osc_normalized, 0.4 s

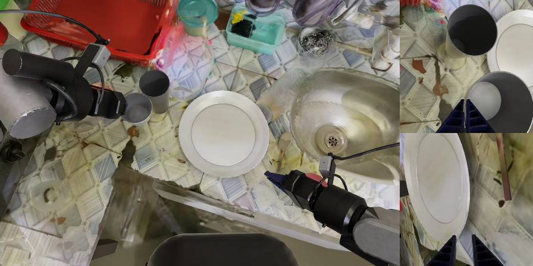R 281 -203 67, 55 52 -65, -39 -52 -76, 19. L 431 155 203, 34 -39 -86, -36 -89 26, 4. Camera 156 6 859, 30 -3 -95, -2 -100 3

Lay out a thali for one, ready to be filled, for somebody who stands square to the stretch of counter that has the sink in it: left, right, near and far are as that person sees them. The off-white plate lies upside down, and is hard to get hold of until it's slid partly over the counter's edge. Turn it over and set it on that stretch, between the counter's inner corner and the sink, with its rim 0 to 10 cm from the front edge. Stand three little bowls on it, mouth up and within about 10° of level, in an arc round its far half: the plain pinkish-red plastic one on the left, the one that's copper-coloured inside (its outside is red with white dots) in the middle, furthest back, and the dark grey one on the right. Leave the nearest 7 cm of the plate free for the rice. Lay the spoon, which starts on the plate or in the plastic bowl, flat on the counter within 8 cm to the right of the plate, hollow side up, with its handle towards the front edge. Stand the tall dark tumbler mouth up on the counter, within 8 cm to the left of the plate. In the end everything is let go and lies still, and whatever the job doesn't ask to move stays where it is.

[0.017, -0.223, 0.064, -0.488, 0.034, 0.686, 0.43, -0.040, -0.698, -0.202, -0.003, 0.003, -0.049, 1.00]
